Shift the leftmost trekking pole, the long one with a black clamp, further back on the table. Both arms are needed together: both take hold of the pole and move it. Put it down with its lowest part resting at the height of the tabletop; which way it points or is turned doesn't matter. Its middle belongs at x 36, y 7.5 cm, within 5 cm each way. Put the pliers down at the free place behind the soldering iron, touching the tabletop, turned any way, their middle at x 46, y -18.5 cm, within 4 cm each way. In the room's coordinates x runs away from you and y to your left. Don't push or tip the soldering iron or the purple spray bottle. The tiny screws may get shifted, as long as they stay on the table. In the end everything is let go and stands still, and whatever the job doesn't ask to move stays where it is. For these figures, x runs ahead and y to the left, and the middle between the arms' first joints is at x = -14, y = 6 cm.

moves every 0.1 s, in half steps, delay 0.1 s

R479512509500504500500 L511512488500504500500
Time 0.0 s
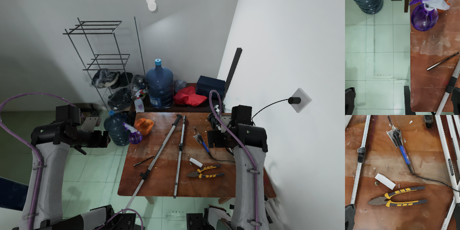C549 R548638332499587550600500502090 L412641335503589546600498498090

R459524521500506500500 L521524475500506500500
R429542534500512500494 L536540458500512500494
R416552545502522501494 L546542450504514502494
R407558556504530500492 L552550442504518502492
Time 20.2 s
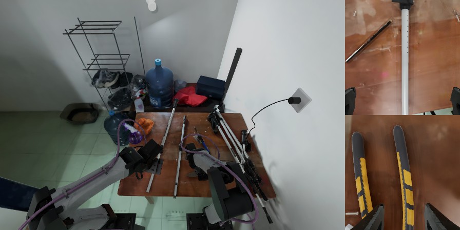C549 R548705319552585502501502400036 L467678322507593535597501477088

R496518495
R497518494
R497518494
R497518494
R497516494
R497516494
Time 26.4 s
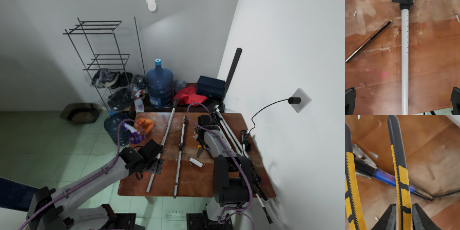C549 R549688360528590533582495443014 L467678322507593535597501477088

R488450680526416503490
R487448673527420501490
R487446666527422501490
R486446654526426503490
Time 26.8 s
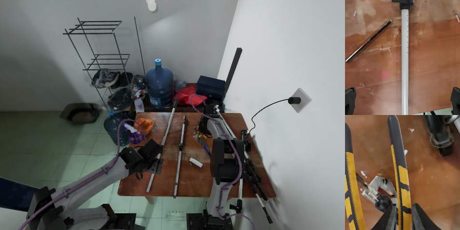C549 R549689383512590541597499476014 L467678322507593535597501477088

R486446643523428504490
R486448629519434503490
R484450617517438502490
R484464601516454504490
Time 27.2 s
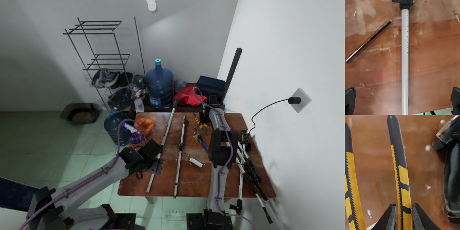C549 R550689404497589546600500506014 L467678322507593535597501477088

R483478584513470505490
R485498560511482506490
R487510548509488505490
R486516526506490506490
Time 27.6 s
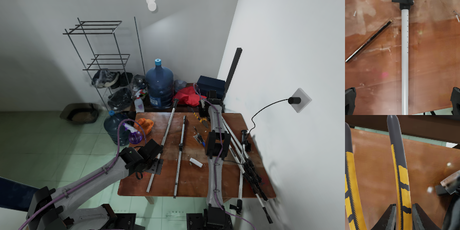C549 R550694418491588547598500519014 L467678322507593535597501477088

R487512525511492506490
R487502525515494506490
R487492527519494506490
R489478533525494505490
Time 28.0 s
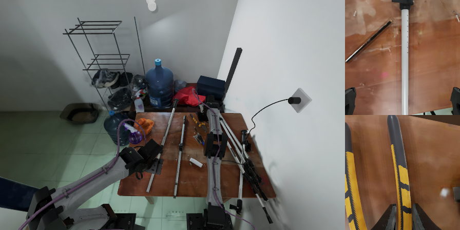C549 R550707416490591540598502520014 L467678322507593535597501477088

R500500500500500500490
hold
hold
hold
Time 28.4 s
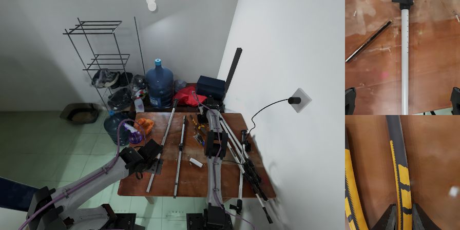C549 R550710416489591539598503520014 L467678322507593535597501477088

hold
hold
R499496502502500501520
R499494502502500501520
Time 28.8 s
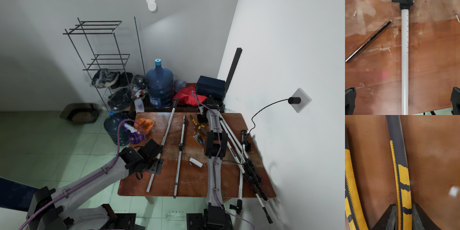C549 R550710416489592539598503520016 L467678322507593535597501477088

R499494502502500501516
R499494502
R499464502
R500438500507500499500
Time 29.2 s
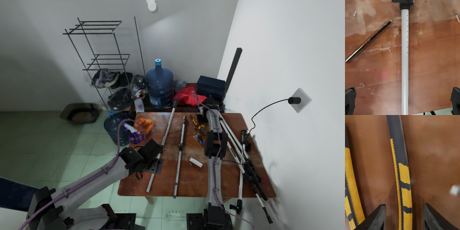C549 R549710415489592538598503520033 L467678322507593535597501477088

R501396489513500501506
R500370475520500502506
R501334464530502500537
R503338495538502501534
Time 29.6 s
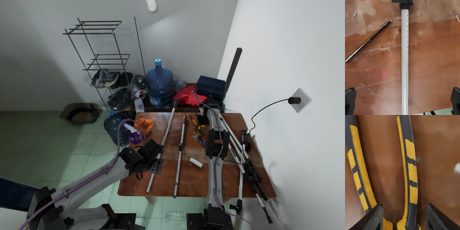C549 R549705408489593534598504520047 L467678322507593535597501477088

R504340497543502501517
R504376497536500501518
R501408478521500503518
R500426491520500502509
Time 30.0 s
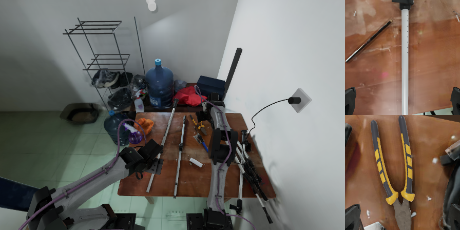C549 R550687404490589545598501519085 L467678322507593535597501477088

R499438502520500502500
R496448507517500502500
R498452508515500501500
R497452510515500501500
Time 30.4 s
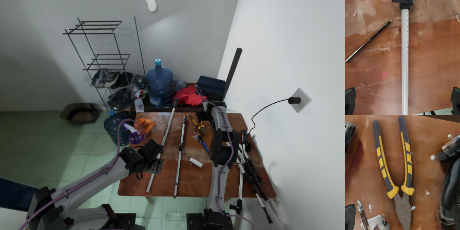C549 R550685403491588546598501519089 L467678322507593535597501477088

R498452508515500501500
R498452508515500501500
R498452508515500501500
R498452508515500501500
R498452508515500501500
R498454508514500503500
R498464508512500502500
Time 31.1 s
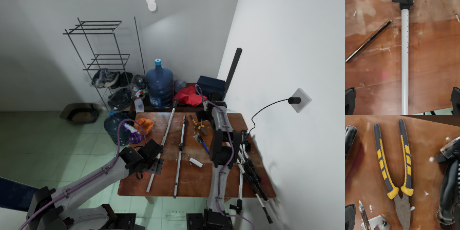C549 R550682403491587548598500519089 L467678322507593535597501477088

R499482506506500501500
hold
R500506500
R500506500
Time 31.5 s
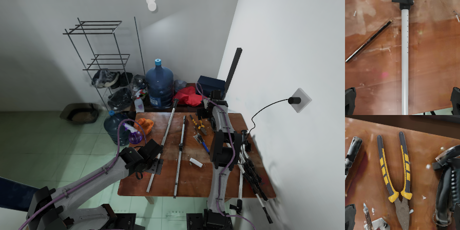C549 R549678404490585552598499519089 L467678322507593535597501477088

R500506500
R500506500
R500506500
R500506500
